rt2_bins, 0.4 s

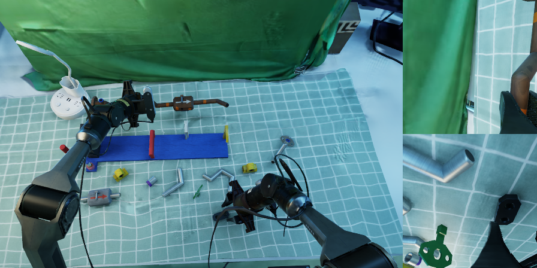R 195 -128 49, -9 44 -89, -96 -27 -3, 39. L 554 141 117, 67 -25 -70, -74 -7 -67, 15. Camera 48 -27 902, 43 -3 -90, -3 -100 2

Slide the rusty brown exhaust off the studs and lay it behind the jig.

0 128 128 128 128 128 128 152 128 128 115 128 128 128 255
